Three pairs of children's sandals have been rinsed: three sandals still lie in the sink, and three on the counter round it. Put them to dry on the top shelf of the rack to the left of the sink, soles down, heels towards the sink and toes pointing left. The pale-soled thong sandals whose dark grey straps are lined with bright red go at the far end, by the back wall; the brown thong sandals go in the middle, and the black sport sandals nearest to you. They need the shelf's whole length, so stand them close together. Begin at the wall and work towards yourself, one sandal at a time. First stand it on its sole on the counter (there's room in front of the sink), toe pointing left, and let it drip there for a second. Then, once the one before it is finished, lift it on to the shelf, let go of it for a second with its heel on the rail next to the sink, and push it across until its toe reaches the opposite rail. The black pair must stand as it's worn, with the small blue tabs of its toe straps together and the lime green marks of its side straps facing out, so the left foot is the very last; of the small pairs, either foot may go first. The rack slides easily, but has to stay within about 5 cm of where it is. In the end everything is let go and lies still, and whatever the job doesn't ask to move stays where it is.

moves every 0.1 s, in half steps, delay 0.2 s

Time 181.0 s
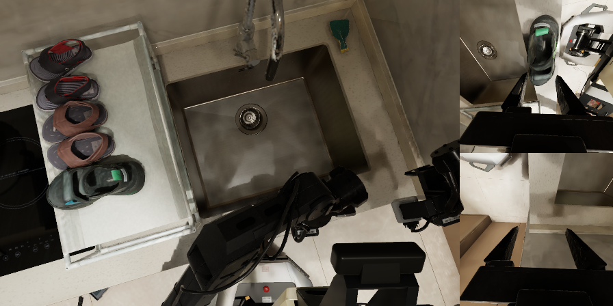C581 R606665251501600505471495596088 L545682242509600497508496400050

L498500499500500500530
L498498499500500500511
L507516499
L515536500502498501500
L514550497
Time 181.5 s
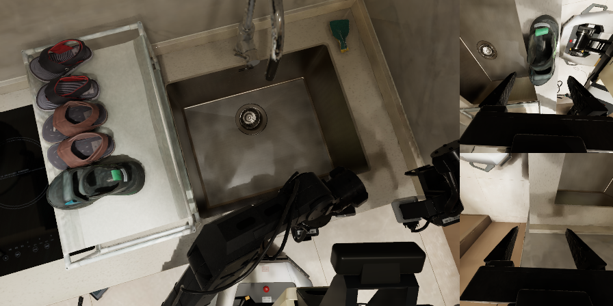C581 R606665251501600505471495596088 L545682242510599497509496400094

L509552495
L504546495
L502534496499498502500
L499528497
L498524499
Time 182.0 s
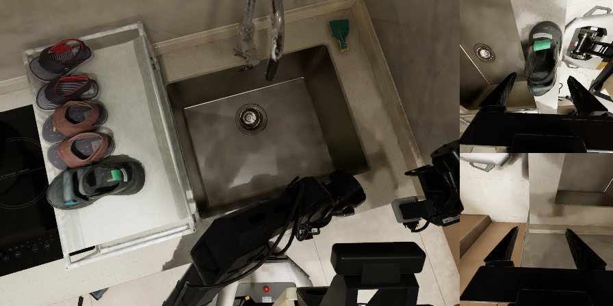C581 R606665251501600505471495596088 L548692242509600498510497401094

L498520499
L498518499
L501518498
L499520497
L499518497
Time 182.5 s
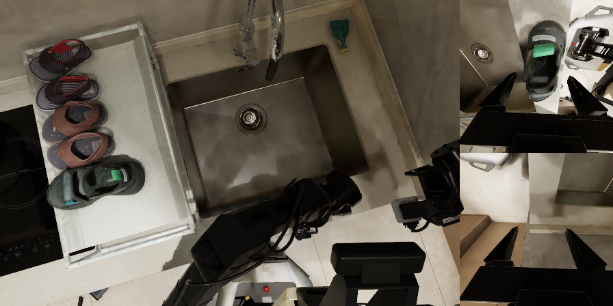C581 R606665251501600505471495596088 L548696242509600499511498401094

L498512499
L498506499
L498504499
hold
hold
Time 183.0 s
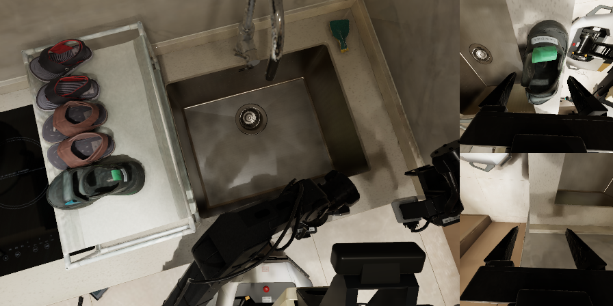C581 R606665251501600505471495596088 L548699242509600499511498401094

hold
hold
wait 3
L500500500500500500460
L500498500500500500460
L500498500500500500460
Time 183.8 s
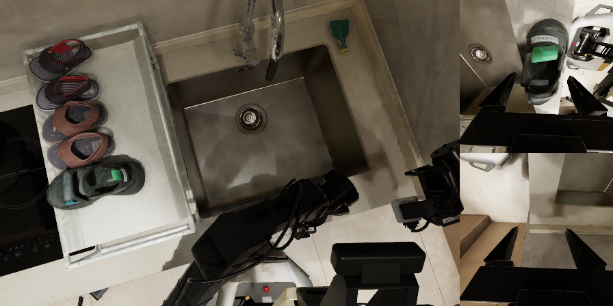C581 R606665251501600505471495596088 L548699242509600498511497401087

L499498502502500501460
L500498500502500501460
L500498500502500501460
L500480500500500500460
L502462501
